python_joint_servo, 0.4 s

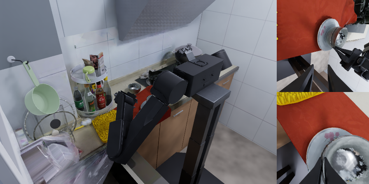R joints -47 23 106 -127 -23 -54 68, 261 20 88, 44 41 -80, 81 -57 16, 5. L joints 5 -48 -12 134 97 52 -69, 274 187 167, 13 -69 -71, 10 -70 71, 25. Camera -441 762 890, 63 -53 -56, -64 -76 0
right.servo_j([-0.825, 0.399, 1.858, -2.222, -0.394, -0.944, 1.185])
right.gripper.move(0.005)
left.servo_j([0.085, -0.844, -0.201, 2.335, 1.700, 0.905, -1.204])
left.gripper.move(0.025)

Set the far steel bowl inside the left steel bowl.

right.servo_j([-0.833, 0.314, 1.862, -2.224, -0.206, -1.109, 1.401])
right.gripper.move(0.000)
left.gripper.move(0.026)
